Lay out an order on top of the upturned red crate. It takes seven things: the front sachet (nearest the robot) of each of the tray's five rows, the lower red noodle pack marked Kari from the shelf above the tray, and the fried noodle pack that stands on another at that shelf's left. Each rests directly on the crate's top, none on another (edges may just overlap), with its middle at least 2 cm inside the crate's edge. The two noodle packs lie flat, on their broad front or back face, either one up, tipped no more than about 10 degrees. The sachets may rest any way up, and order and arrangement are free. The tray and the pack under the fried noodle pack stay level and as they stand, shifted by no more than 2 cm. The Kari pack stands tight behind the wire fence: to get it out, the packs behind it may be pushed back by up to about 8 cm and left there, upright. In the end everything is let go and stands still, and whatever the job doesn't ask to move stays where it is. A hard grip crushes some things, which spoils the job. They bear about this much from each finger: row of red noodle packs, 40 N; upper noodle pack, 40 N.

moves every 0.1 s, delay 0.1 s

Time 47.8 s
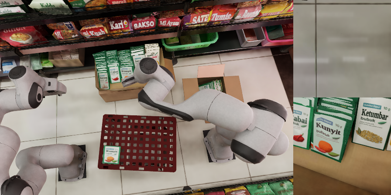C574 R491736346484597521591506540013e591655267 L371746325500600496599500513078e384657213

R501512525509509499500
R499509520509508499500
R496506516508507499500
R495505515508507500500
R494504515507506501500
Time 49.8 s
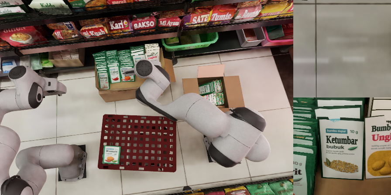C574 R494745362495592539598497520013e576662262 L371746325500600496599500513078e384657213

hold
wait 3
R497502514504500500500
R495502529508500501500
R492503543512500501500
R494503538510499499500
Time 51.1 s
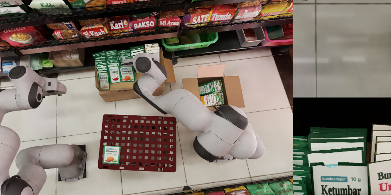C574 R491746381492584554599499517013e565670267 L371746325500600496599500513078e384657213

R489506540510497499500
R490505532508497499500
R492508526506497498500
R493510518503497498500
R493505510502497498500
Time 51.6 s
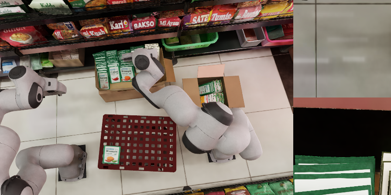C574 R490751393492579561599497516013e557677272 L371746325500600496599500513078e384657213

R493500505501496499500
R494495502501496499500
R495494501501496499500
R496497497501497500500
R496502495
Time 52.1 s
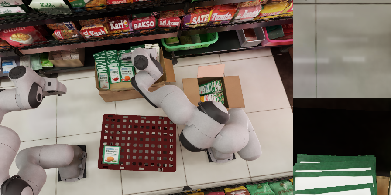C574 R489753395493578562599497516013e554680273 L371746325500600496599500513078e384657213

R497506491
R499509488500499500500
R501511484500500500500
R502512479500501500500
R503514475500502501500
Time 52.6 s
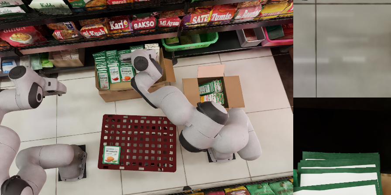C574 R488754394491578562599498517013e554680273 L371746325500600496599500513078e384657213

R504515472
R505515471500503500500
R506516471499503500500
R507515471499504500500
R508514471500504500500
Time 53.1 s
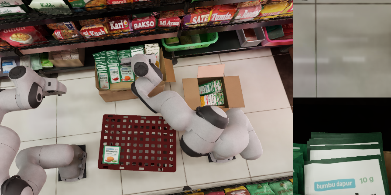C574 R487757388490578562599500516013e554680268 L371746325500600496599500513078e384657213

R508512477500503500500
R507510482
R507508488
R507507491
R507493495499502500500
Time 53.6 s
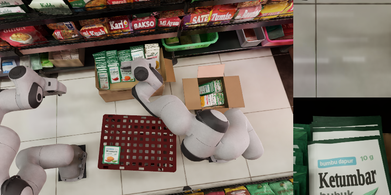C574 R487759383490578562599500515013e555680265 L371746325500600496599500513078e384657213

R507479498498502500500
R511477487490500501512
R513478474483499503512
R515482460476497505520
R517485452472494506513
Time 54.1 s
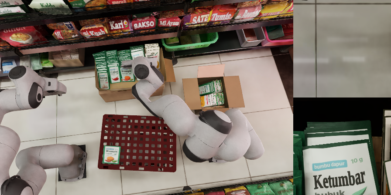C574 R489755382492581559599501512028e558677264 L371746325500600496599500513078e384657213

R519488450471493507520
R519490453473492507512
R517492459476493506508
R513493469483494504500
R510494474486494503513
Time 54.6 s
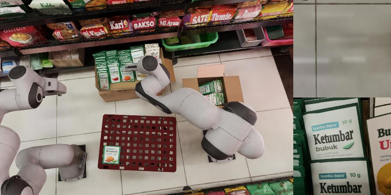C574 R494752369485592535599511513051e572664268 L371746325500600496599500513078e384657213

R509495477488494503513
R508496479489494502507
R508496481489495502500
R508495482489495503500
R508494483490495503500
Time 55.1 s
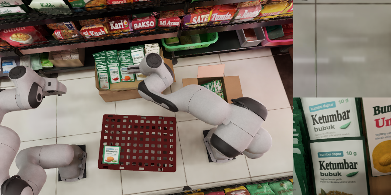C574 R496752364483595525598514513063e579660271 L371746325500600496599500513078e384657213

R507494482490495503500
R507495484490495503500
R505496487492495502500
R505496490494495502500
R504496492495495502500
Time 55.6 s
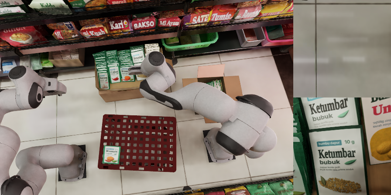C574 R497751361481596519598517513063e582658272 L371746325500600496599500513078e384657213

R504496492496495502500
R503496493496496501500
R503496493496497501500
R502497496497498501500
R501498498
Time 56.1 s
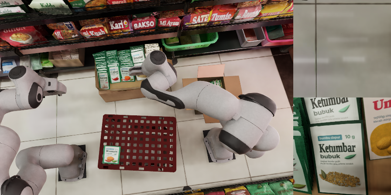C574 R498751359480597515597518515063e585657274 L371746325500600496599500513078e384657213

hold
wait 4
R500501502
R500501502
R500511510501498499500
R500520516501496499500
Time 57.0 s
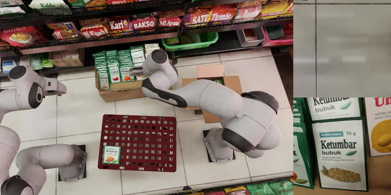C574 R498750358478597513597520517063e586657275 L371746325500600496599500513078e384657213

R499525520501496499500
R498526523502497499500
R494523521503498499500
R492520518503499500500
R491518516503499500500
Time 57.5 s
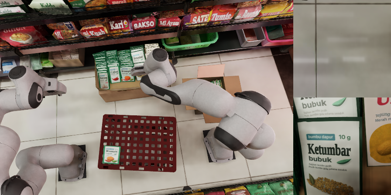C574 R499757362479597511596519522063e581659276 L371746325500600496599500513078e384657213

R494517515
R494514513
R493513512
R493513511
R493513510
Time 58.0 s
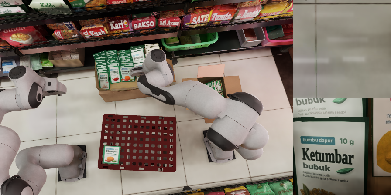C574 R498762364479597511596517523063e576662276 L371746325500600496599500513078e384657213

R493510510
R494507509
R494505509
R494504508
R494503508
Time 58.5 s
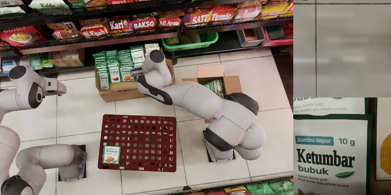C574 R498764364480597512596517523063e574663276 L371746325500600496599500513078e384657213

R494503508
R496503507
R497503505
R498502503
hold
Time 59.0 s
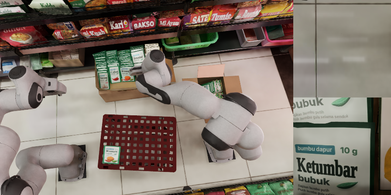C574 R497765366479597513596518523063e572664276 L371746325500600496599500513078e384657213

hold
hold
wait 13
R498499499499501501500
R495499499499503501500
R493499499500505501500
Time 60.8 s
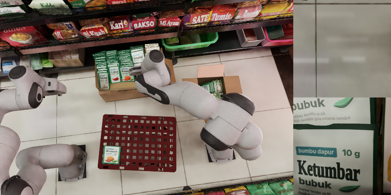C574 R496765366478597513596518522063e571665276 L371746325500600496599500513078e384657213

R490499499500506500500
R488500499500507500500
R486501499500508499500
R488502499500507499500
R491504499500506498500
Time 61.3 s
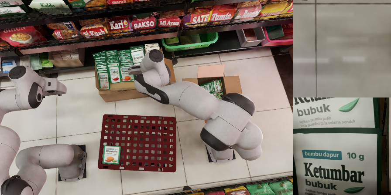C574 R494763366477596513596521518063e571665276 L371746325500600496599500513078e384657213

R493505500501504497500
R494505500501504497500
R494503499501504497500
R494501498501504497500
R494498497501503497500
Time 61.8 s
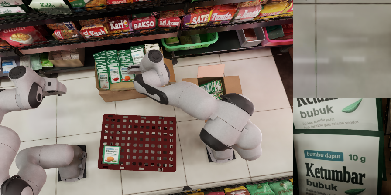C574 R493763366477596514596521516063e571665276 L371746325500600496599500513078e384657213

R495495497501502497500
R495492497500501497500
R496490497500501497500
R496488496500501498500
R495486495500501500500
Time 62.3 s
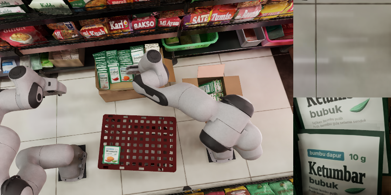C574 R492762365477596514597521515063e571665274 L371746325500600496599500513078e384657213

R494484493500500502500
R494481491499499504500
R493479490498498507500
R493477489498497510500
R491475488497495515500
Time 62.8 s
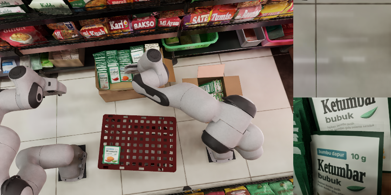C574 R490757365473595514596525516063e573664274 L371746325500600496599500513078e384657213

R490476486497493520500
R493482486497493520495
R500487488497493518495
R507495493498495511493
R511500496499496506493
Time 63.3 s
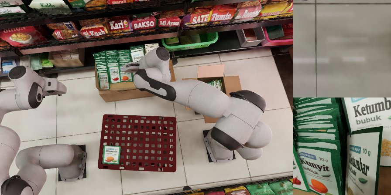C574 R486750362453588509587544520055e579660277 L371746325500600496599500513078e384657213

R513503498500498503493
R512505498500498502493
R512506498500498502493
R512507498500498502493
R510504498500499501493
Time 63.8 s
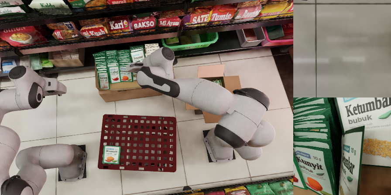C574 R489752362450586508586547521034e582659279 L371746325500600496599500513078e384657213

R507502497500499501493
R504500496500499501493
R503499496500498501493
R503499496500498502493
R504499496500498502495
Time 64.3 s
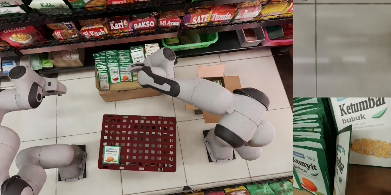C574 R490753363450586508586547521012e582659279 L371746325500600496599500513078e384657213

R504499497500499501493
R504499497500499501496
R503500498
R502501499
R506491499500500499507
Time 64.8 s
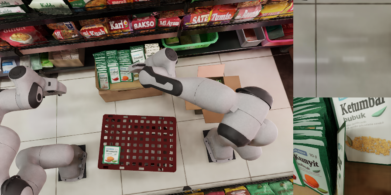C574 R491752362448585507584549522002e585658280 L371746325500600496599500513078e384657213

R510480498
R514465496
R515453492
R511442485497502502500
R507436480496502503500
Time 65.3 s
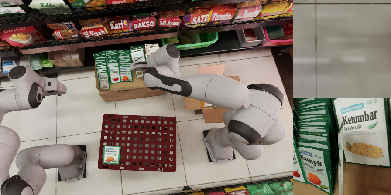C574 R494743362452587510586545525002e595655282 L371746325500600496599500513078e384657213

R505433477496502504500
R505432477496502503500
R506453485496502501500
R506474494497503499500
R504493502498504497500
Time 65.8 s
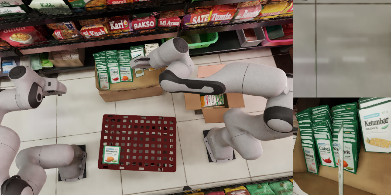C574 R495720354446584506582551525002e619653291 L371746325500600496599500513078e384657213

R502504506499505496500
R501506505500505495500
R501506506500505495500
R500505506500505496500
R499504506500504497500
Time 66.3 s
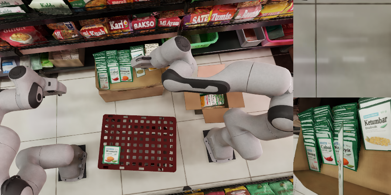C574 R496718354447584506583551525002e622653291 L371746325500600496599500513078e384657213

R499502506500503498500
R498500505
R498498504
R499498502
hold
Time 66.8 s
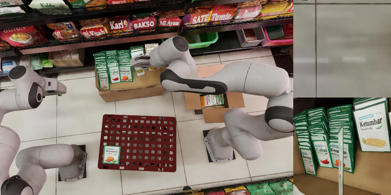C574 R496720355449586508585548521002e620653291 L371746325500600496599500513078e384657213

hold
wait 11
R504499483498493500500
R507499469496488500500
R510498460496484500500
R514496454495481502500
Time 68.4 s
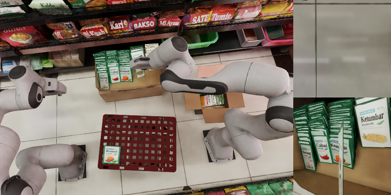C574 R496720351451587504585547524002e621653292 L371746325500600496599500513078e384657213

R517495450495479502500
R517495453495479503500
R517494451495479503500
R517494451495478503500
R516495453496480502500
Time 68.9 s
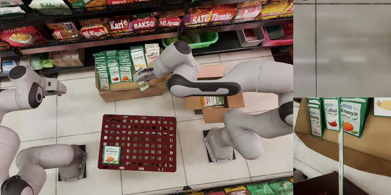C574 R500720335452587486578549538002e632656296 L371746325500600496599500513078e384657213

R516495453496479503500
R516495452496479503500
R515496455496480503500
R516495454496480503500
R516495453496480503500
